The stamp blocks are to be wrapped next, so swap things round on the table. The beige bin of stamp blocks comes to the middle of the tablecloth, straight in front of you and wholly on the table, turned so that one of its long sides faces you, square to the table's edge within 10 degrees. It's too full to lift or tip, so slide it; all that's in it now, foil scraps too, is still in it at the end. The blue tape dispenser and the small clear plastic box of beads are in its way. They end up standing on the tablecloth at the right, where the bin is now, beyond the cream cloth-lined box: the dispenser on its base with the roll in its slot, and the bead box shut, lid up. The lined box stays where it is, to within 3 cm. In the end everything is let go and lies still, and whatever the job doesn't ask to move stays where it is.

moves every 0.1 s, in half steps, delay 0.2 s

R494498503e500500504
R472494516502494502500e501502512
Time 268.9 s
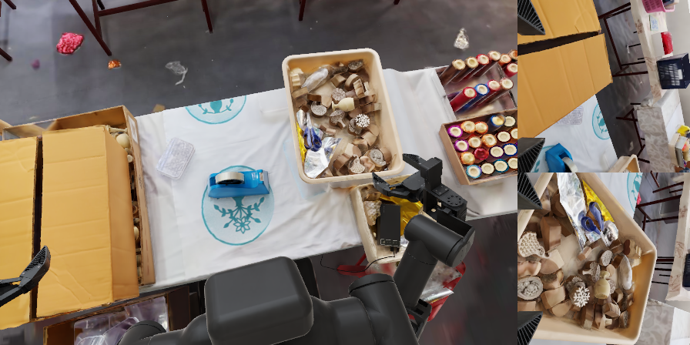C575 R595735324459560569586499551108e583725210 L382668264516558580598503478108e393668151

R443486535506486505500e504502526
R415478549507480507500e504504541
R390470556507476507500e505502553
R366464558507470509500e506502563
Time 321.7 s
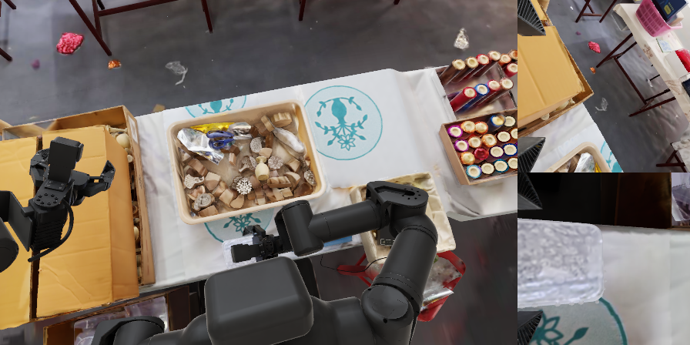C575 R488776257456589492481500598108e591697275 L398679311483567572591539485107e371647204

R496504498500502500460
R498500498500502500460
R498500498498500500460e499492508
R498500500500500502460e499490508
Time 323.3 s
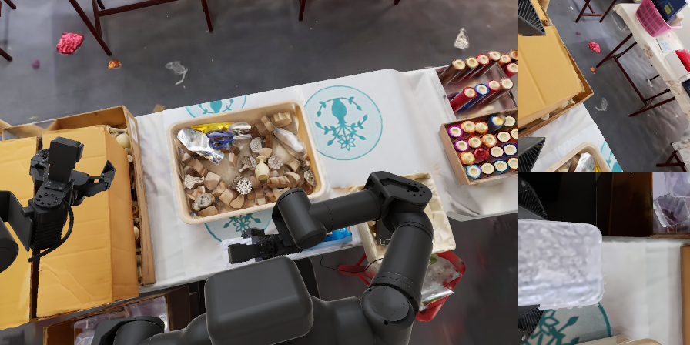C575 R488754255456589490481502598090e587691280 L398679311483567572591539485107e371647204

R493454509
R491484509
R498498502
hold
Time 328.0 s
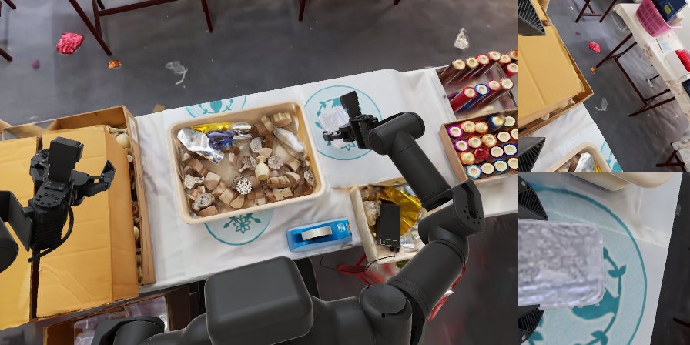C575 R570773366480589542590500543090e607687268 L398679311483567572591539485107e371647204

R498514498
R496512498
R498508498498500500519
R498504498498500500519
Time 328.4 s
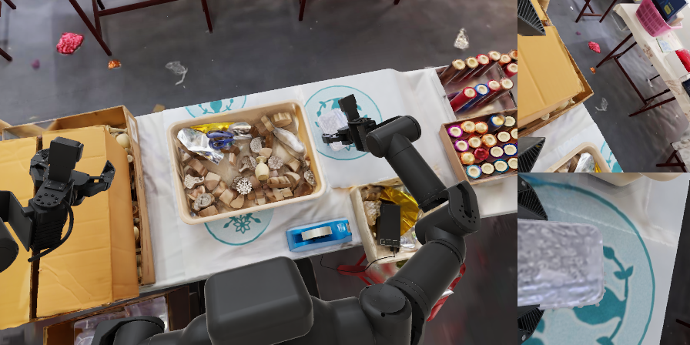C575 R570776366480589542590500543090e607688268 L398679311483567572591539485107e371647204

R498502500500500500517
R496500500500500500509
hold
hold
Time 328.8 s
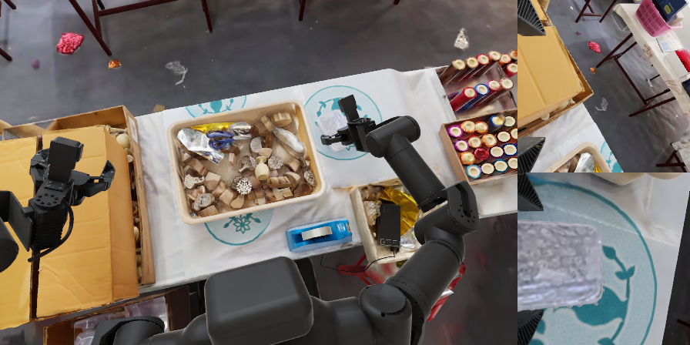C575 R571777366481589541590500543108e606688268 L398679311483567572591539485107e371647204

hold
hold
R500488500
R500476500
R504444504
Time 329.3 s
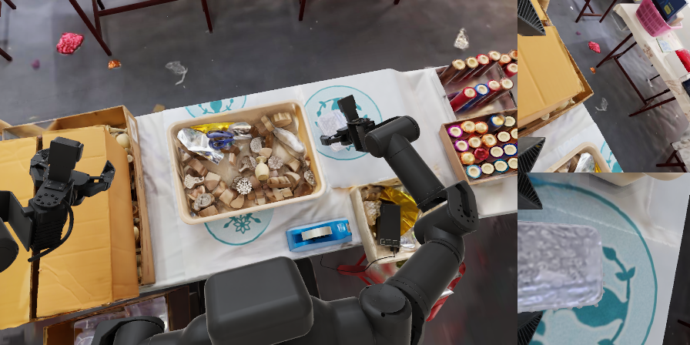C575 R570777365480589540590501543108e607688268 L398679311483567572591539485107e371647204

R506422505
R505444511
R503478508
hold
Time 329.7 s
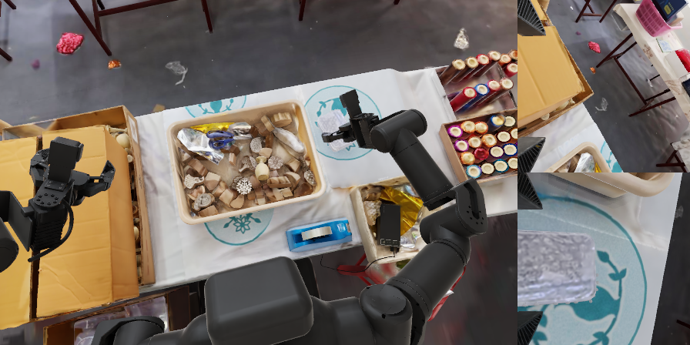C575 R570766366480589541590501543108e608685268 L398679311483567572591539485107e371647204

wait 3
R506494503502498498500e504494498
R515478511511490495500e517482491
R524456520519480492500e532466481
R529442515523470488500e545450470
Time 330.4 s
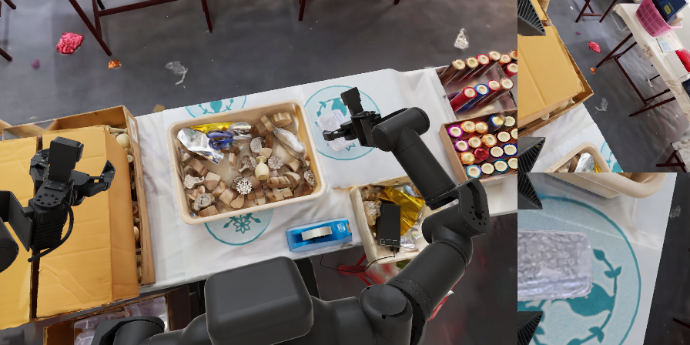C575 R571764366480588543589498546108e611681267 L398679311483567572591539485107e371647204

R525436494525458486500e554436455
R516440459521448486500e560426439
R506456412513440487500e559420425
R494474365503434488500e554418411
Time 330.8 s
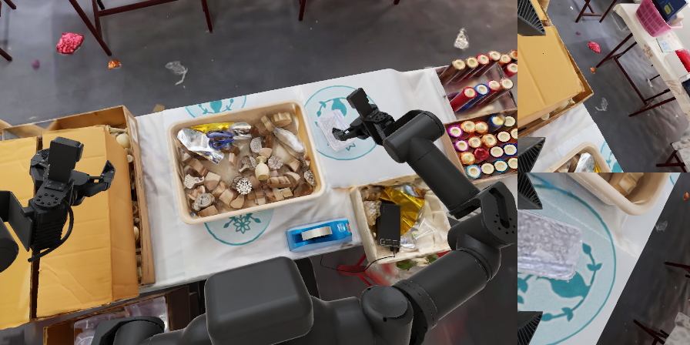C575 R574751365473582551570481568108e620670258 L398679311483567572591539485107e371647204

R489492316493430489500e545422400
R482500279484432495500e534428391
R480504257478436498500e522436388
R476500257476442502500e512448391
